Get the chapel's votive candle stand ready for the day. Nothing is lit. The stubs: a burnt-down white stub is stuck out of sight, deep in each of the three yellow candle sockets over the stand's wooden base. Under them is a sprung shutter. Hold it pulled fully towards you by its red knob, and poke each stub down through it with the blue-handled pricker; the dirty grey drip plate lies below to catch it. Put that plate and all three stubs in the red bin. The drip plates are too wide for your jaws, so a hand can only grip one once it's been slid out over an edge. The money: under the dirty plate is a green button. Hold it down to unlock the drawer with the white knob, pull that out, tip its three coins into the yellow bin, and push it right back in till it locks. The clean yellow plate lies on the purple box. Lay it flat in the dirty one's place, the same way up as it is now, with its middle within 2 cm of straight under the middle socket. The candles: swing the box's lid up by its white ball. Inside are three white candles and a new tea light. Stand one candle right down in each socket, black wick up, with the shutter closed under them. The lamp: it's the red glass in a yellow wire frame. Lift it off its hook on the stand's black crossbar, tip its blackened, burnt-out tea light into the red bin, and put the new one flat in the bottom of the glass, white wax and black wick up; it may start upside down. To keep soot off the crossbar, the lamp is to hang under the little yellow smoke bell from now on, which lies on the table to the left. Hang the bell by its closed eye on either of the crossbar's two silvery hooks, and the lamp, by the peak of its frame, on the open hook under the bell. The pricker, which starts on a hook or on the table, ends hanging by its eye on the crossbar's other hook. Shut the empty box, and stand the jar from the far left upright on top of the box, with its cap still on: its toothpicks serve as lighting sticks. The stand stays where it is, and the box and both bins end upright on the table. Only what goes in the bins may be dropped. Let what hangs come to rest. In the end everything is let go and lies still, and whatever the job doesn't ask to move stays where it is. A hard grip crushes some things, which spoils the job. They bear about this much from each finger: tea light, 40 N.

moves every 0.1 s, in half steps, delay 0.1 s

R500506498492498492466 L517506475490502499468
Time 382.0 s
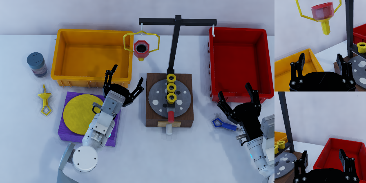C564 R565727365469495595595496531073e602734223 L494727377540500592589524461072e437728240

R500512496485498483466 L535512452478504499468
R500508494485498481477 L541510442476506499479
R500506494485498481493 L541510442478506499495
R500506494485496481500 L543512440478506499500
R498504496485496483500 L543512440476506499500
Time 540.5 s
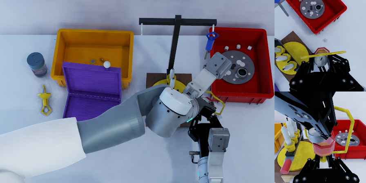C564 R545734353500514599600500500017e597735227 L543717350543578545572500431029e439663294

L514506507
L510506505
L506504500
hold
hold
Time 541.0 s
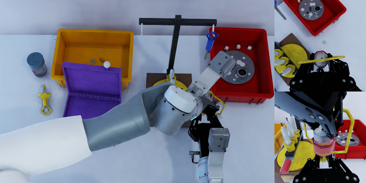C564 R545734353500514599600500500017e597735227 L545718351543578545572500431029e441663294

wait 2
L502504500502496494500
L502504500505492486500
L498512498503496490500
L498516496
L500508496498500500514
L500504496498500500508
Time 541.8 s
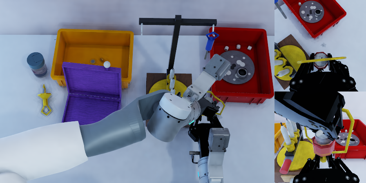C564 R545734353500514599600500500017e597735227 L545720352546575548574497433031e439666294

hold
hold
hold
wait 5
L475486489
L451474475
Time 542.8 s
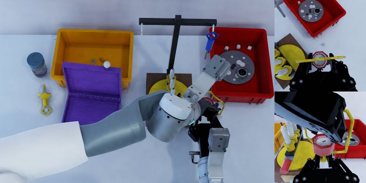C564 R545734353500514599600500500017e597735227 L545720351546575547574497433037e438666293

L463476486
L458480502504498500500
L442482507504498498500
L427480514506496496500
L429482518508494494500
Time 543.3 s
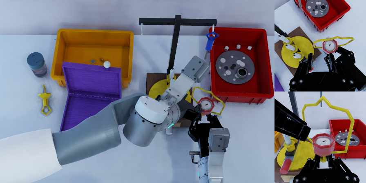C564 R545734353500514599600500500017e597735227 L532716349546574549575497434037e427665287

L431482522510492495500
L431484524512492493500
L459492514506496494500e470516472
R496492496500490500490 L457494512504494496500e472516470
R492482492500482500490 L447490519510494495500
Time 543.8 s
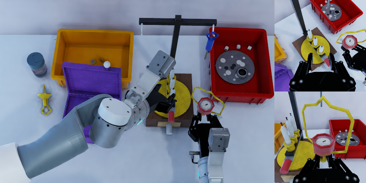C564 R544734353498514599600501501017e598735227 L517712354546567558578499438037e415666278

R497478490500480498490 L431488524512492493500
R498488494500488500490 L457494512504494494500
R500488494500488500490 L457498514506494496500
R493484490500480500490 L447494521510494493500
R497478490502478498490 L428498526510492493500
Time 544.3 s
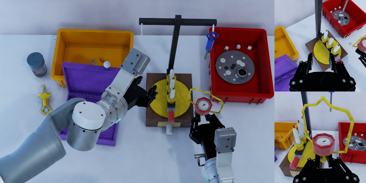C564 R542729351483514598599501517017e606732226 L504710359546559566582500442037e408668269

R500488494500488498490 L455504513504496496500
R500486494500488498490 L455510515504494496500
R492482492500482500490 L444508525510494495500
R496476492502480500490 L428516532510490493500
R500484496502488500490 L455512517504494496500
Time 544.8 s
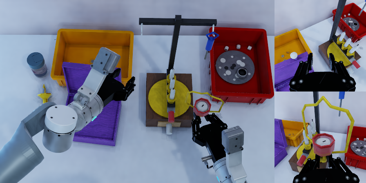C564 R540725348467513594594501533017e614728226 L491710365546550573584501446037e403669260

R502486496502490498490 L461514514504496498500
R494486494500486500490 L461508518508496494500
R498484496500488500490 L453514519506494494500
R500486496500490500490 L461512514504496496500
R500488496502492498490 L469510512502496498500
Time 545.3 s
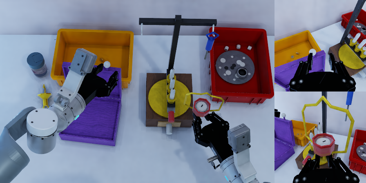C564 R539722347457513589590501543017e620725226 L480712370545544578586500450037e400670256

R500490498502494498490 L475508511502496498500
R498490498500490500490 L488504505e498510494
R496486496500488500490 L494504502
R498484496502488500490
R498484496502488500490
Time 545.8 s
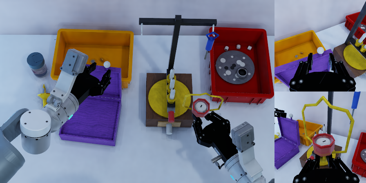C564 R537719345449513585586500551017e623722227 L477713371544542579587500451037e400671254

R500486496500488500490
R500490498500492500490
R502494502
hold
hold
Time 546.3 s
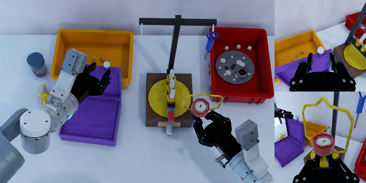C564 R537717344443512582582500557017e626720228 L476713371544542579587500451037e400671254

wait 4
L507506510
L515512523
L519516525
L517514523
L511512517
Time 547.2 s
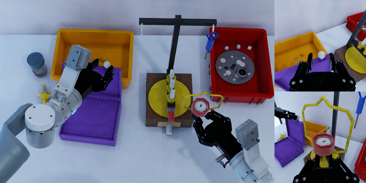C564 R537717344443512581582500557017e626720228 L478715376544542579587500451037e402672258

L509508511
L506506504500502500463
L504504500500502500463
L500504500500500500477
L500504500500500500484
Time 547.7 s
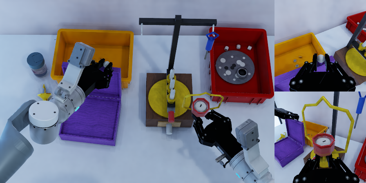C564 R537717344443512581582500557017e626720228 L480716377545542579587500451017e403673260

L500504500500500500484
L500504500500500500484
L497500480
L494498462
L493500442
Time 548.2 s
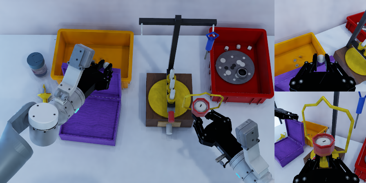C564 R537717344443512581582500557017e626720228 L480716375545541579587500451017e402673258

L492504429
L493506450
L493512452
L492518437
L493518450
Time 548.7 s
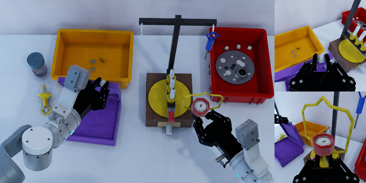C564 R537717344443512581582500557017e626720228 L478717362545541579587500451017e398671248

L493524450
L493532440
L493528452
L495534456
L493544450
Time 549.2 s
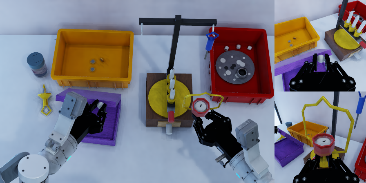C564 R537717344443512581582500557017e626720228 L476722349545541579587500451017e395669239

L494538458
L494546462
L494554460
L494548464
L496550470
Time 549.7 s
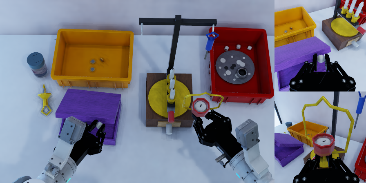C564 R537717344443512581582500557017e626720228 L475733339545541579587500450017e395669235

L495550476
L495550478
L497540486
L499536490
L496534492
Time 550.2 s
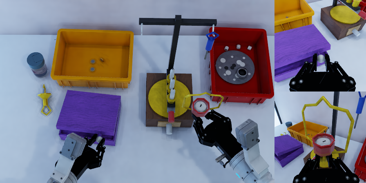C564 R537717344443512581582500557017e626720228 L474744334545541579587500450017e395671236

L498522494
L498518496
L498518496
L498518498
L500516498
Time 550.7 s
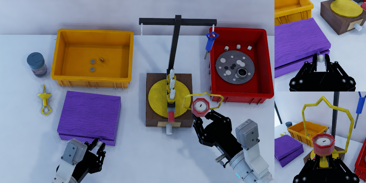C564 R537717344443512581582500557017e626720228 L474749333545541579587500450017e396673238

L498516498
L498516498
L498510498
L498504498500500502518
L500502498500500502518
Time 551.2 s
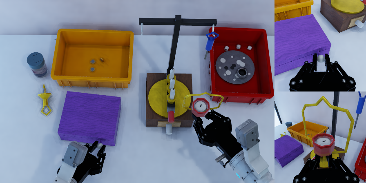C564 R537717344443512581582500557017e626720228 L474752333545542579587500451018e396674239

L500500500500500500514
hold
hold
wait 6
L480468493496500504500
L463438488491498510500
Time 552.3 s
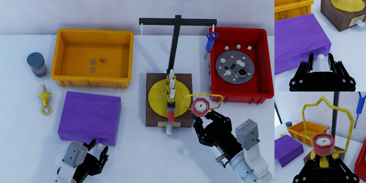C564 R537717344443512581582500557017e626720228 L474752332545543578587500450033e396673238

L445444517491498518500
L442468539489500521500
L448480541491498518500
L447482543491498520500
L443486545487498523500
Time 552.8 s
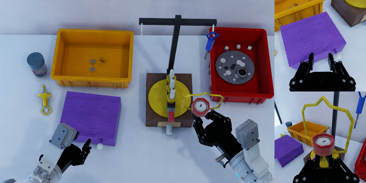C564 R537717344443512581582500557017e626720228 L461745336537559572586508450033e394667231

L451482543491498518500
L453482543491500518500
L445486545485500521500
L453482543489500519500
L455482546491500520500
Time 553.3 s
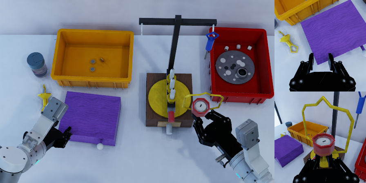C564 R537717344443512581582500557017e626720228 L447743345524574563584517449033e395667236

L447486545487500521500
L453484543491498518500
L478486527504534534500
L497492510511568549500
L502500500506548532500
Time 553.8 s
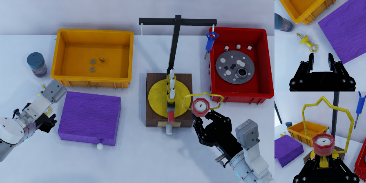C564 R537717344443512581582500557017e626720228 L438741353513581557567535435033e396668244

L500500498506548534500
L500498500511572551500
L502498500513580557500
L500498502513580557500
L500500500513580557500e500506498
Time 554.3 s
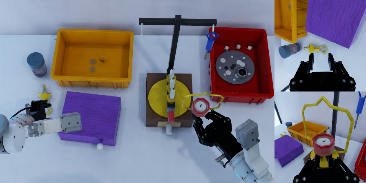C564 R537717344443512581582500557017e626720228 L438741353513581557496558418033e396666244

L498500500513580557500e500508496
L498506496511580555500
L496504498511580557500
L498500502513580557500
L500498502513580555500
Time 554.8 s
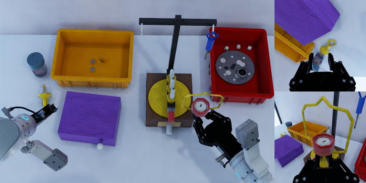C564 R537717344443512581582500557017e626720228 L438741353512581557416539462033e397667245

L491516520498546538500
L478532537485510521500
L481534545485502517500
L484530539487502515500
L488524531489502511500
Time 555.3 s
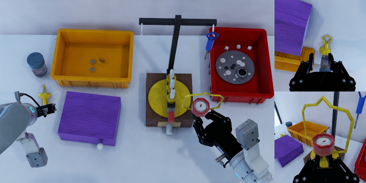C564 R537717344443512581582500557017e626720228 L433747359504588548402512487033e400667255

L493512520494500506500
L493510514496500506500
L491512514496500506500
L493512516496502506500
L493512514496502506500
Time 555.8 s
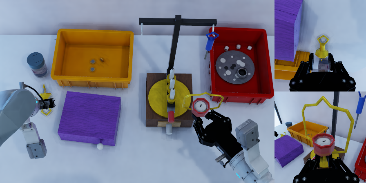C564 R537717344443512581582500557017e626720228 L431751363499590543401505487033e404668263

L495510512496500504500
L495510512496500504500
L495510512496500504500
L495508510496500504500
L498504504
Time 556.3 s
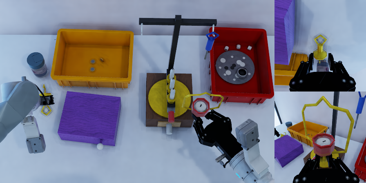C564 R537717344443512581582500557017e626720228 L429753366496592539401501488033e407669267

hold
hold
hold
L504518508
L505536514
L503544514
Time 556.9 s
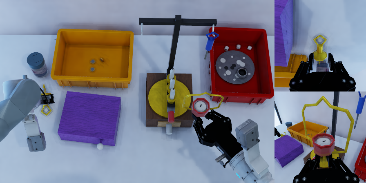C564 R537717344443512581582500557017e626720228 L429755368495592539401500488033e408669269

L499540512
L497528510
L500518506
L500510502500498500467
L500504500500498500467
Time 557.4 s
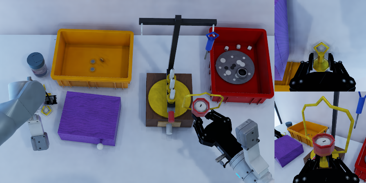C564 R537717344443512581582500557017e626720228 L429762370495592539401500487027e411672273

L500502500500500500480
L500502500500500500488
L500502500500500500488
L500502500500500500488
L503474488
L505446478
L525420483512498493490
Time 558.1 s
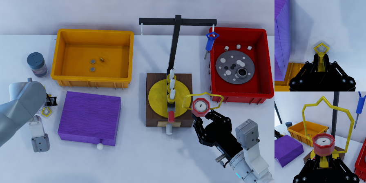C564 R537717344443512581582500557017e626720228 L430760368494593537401499487013e410671271

L543410492525496485490
L553410491527494482490
L555412491527494480490
L558412493529494480490
L558414493529494480490
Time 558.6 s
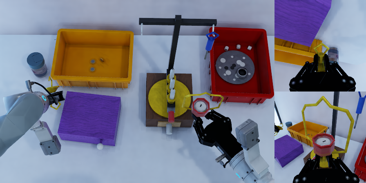C564 R537717344443512581582500557017e626720228 L442739365504583556403516483013e402667259

L561414491529496482490
L559414491529494482490
L534446494512466459490
L510482495494442434490
L496500498488434429490
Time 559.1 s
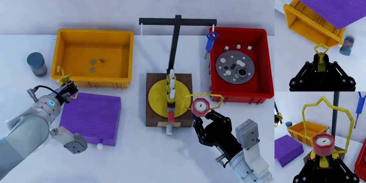C564 R537717344443512581582500557017e626720228 L454722364513568572418548469013e399667251

L498500500488432431490e500522496
L502498500488434431490e502524498
L506504496488434429490
L502502498488434429490
L502500498488434429490
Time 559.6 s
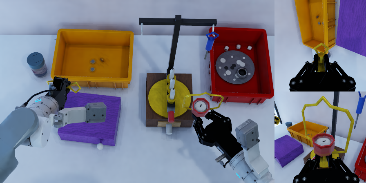C564 R537717344443512581582500557017e626720228 L453722364512569572497572431013e399671250

L500498500490434431490
L502500498490434431490
L504504498488434429490
L502504498486434429490
L532484504501462448490
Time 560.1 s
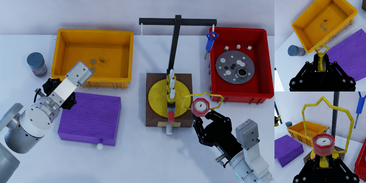C564 R537717344443512581582500557017e626720228 L454721364513568572577539449013e400679250

L563462512518488467490e512536501
L584452511521500475490
L584450511521502475490
L583446513523502475490
L583446513523500477490
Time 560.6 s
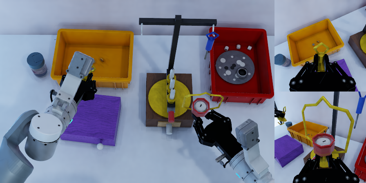C564 R537717344443512581582500557017e626720228 L469711368523551583591520463013e404688252

L586446511523500475490
L586444511523502475490
L584446511523502477490
L584444511523502475490
L586448511523502475490
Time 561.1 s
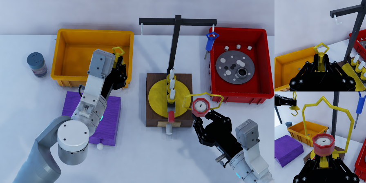C564 R537717344443512581582500557017e626720228 L490697372531526592594508466013e411697258

L583448513523500475490e560550532
L552472507513500487490e541534518
L520496499
hold
hold
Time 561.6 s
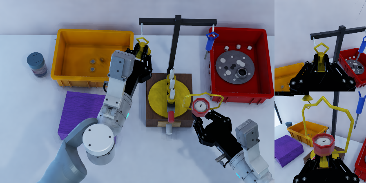C564 R537717344443512581582500557017e626720228 L503689373533510594594501467013e420705263

hold
L498498502
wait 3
L499502514
L498506528498500500490
L500508530
L503510524
L503508514
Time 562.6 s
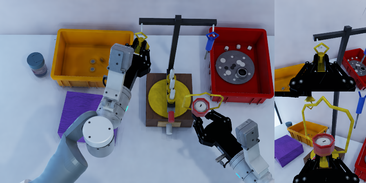C564 R537717344443512581582500557017e626720228 L502690378533511594594501467014e421705265

L503506510
L503506510
L503508512
L502506508
L502508506
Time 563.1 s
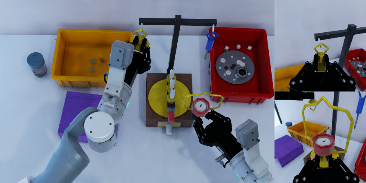C564 R537717344443512581582500557017e626720228 L502693381532511594594501467014e423705266

L502510504
L502514502
L502508500500502500537
L502504500500502500537
L502502500500500500530
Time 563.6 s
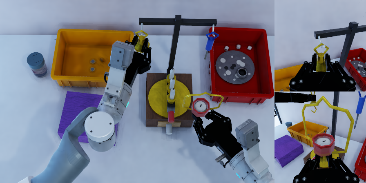C564 R537717344443512581582500557017e626720228 L502694382533510594594501467030e423705266

L500502500500500500510
hold
hold
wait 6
R474508506500506500490 L493498480
R445514515500512500490 L484496457
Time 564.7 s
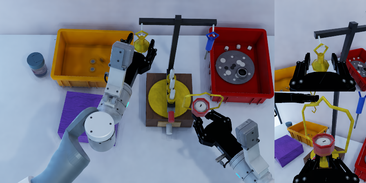C564 R537717345444512582583500556017e624721229 L502695381533510594594501467049e422705265

R429514514500512502490 L483494451
R429512516500512502490 L464508470498500502515
R427514516500512502490 L447522487494500502515
R429512514500512502490 L438526494494500502509
R435514520500512502490 L440526501494500504500
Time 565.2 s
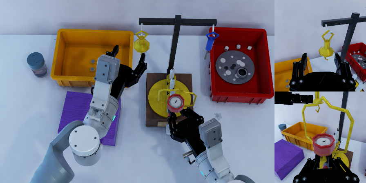C564 R521721350456512589589499545017e608730235 L494697374534513593594500466063e414703257

R438516527500512500490 L436532506494500504500
R438518531500514500490 L431534512494498504500
R459510518500508502490 L454522507
R470512526500506502490 L457520508496498502500
R475516549500512500490 L447526509494502500500
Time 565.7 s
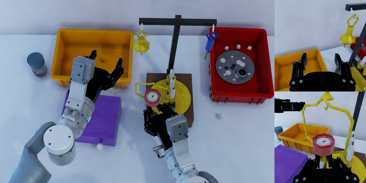C564 R509725356465512593594500535017e591735242 L481705375534519592594501466063e408698251

R467518556500514500490 L429536514494500502500
R476508533500508500490 L453520509
R482510535500508500490 L455522507496498502500
R485518551500512500490 L447526509494500502500
R482520561500514500490e461478556 L429534512492498504500
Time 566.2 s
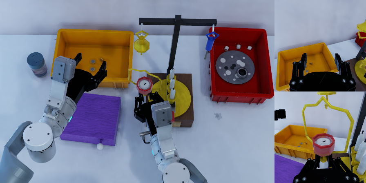C564 R504730367475513596597500526017e580734249 L469712377535523591593500464063e405694247

R490508539502510500490e485480547 L455518507
R491498514 L457520510496498502500e498502492
R494498500 L449526511496500502500e498502492
L433536512494498502500
Re515492517 L457522508
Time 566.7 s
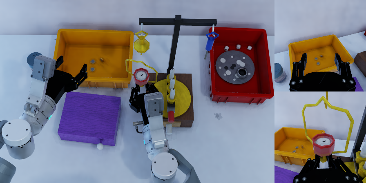C564 R502732374480512597598500520017e576731256 L456719380534529589593500464063e403692245

Re519490521 L455518509496498502500
R500494502 L447526509494502502500
L431532512494500504500
L455518509
Re517490519 L459518510496498502500
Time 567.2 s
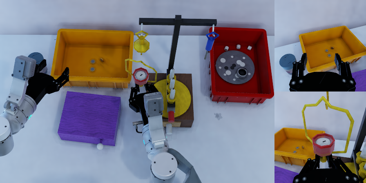C564 R502731374480512597598500520017e578730258 L443727381534534588593500464063e403691245

Re519488521 L449526511496500502500
L435532514494500504500
L461518510
L463518512496498500500
L455532511494500502500
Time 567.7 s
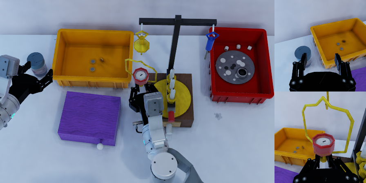C564 R502731374480512597598500520017e579728260 L431733383533538586593501464063e403691247

Re515490517 L445536513494500502500
Re515488519 L465520512
L479520513498498500500
L487526511498500502500
L491528512
